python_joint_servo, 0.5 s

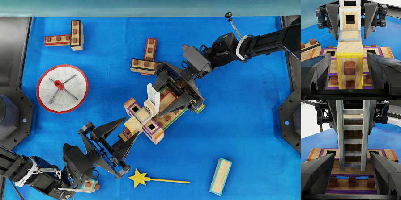R joints -27 28 30 108 80 -150, 18 -3 128, -68 73 -1, 73 68 0, 43. L joints -37 23 39 -81 -86 29, -43 65 138, 69 -73 2, -73 -69 -2, 43. Camera -174 -5 791, 30 2 -95, 2 -100 -2
right.servo_j([-0.473, 0.489, 0.531, 1.883, 1.400, -2.620])
right.gripper.move(0.043)
left.servo_j([-0.638, 0.398, 0.686, -1.409, -1.498, 0.500])
left.gripper.move(0.043)

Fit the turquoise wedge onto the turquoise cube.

right.servo_j([-0.585, 0.437, 0.577, 1.784, 1.465, -2.632])
right.gripper.move(0.044)
left.servo_j([-0.801, 0.383, 0.715, -1.549, -1.566, 0.484])
left.gripper.move(0.045)
